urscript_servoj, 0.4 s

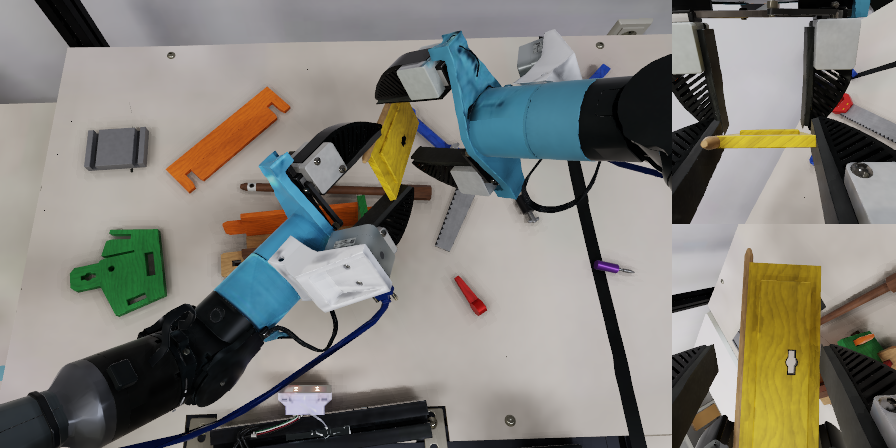R joints 6 84 -65 43 49 28, 363 -114 198, 44 56 -70, -49 -50 -71, 72. L joints -57 95 -43 -19 -43 58, 314 -87 205, 73 -68 -10, -53 -47 -70, 60. Camera 105 -31 619, 34 -1 -94, -3 -100 0
servoj([0.0974, 1.4688, -1.1384, 0.7470, 0.8492, 0.4873]) # right
rq_move(60) # right
servoj([-0.9997, 1.6582, -0.7432, -0.3337, -0.7500, 1.0071]) # left
rq_move(94) # left

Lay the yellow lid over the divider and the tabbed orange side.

servoj([0.0935, 1.4696, -1.1333, 0.7524, 0.8465, 0.4866]) # right
rq_move(59) # right
servoj([-1.0017, 1.6597, -0.7410, -0.3405, -0.7821, 1.0208]) # left
rq_move(206) # left
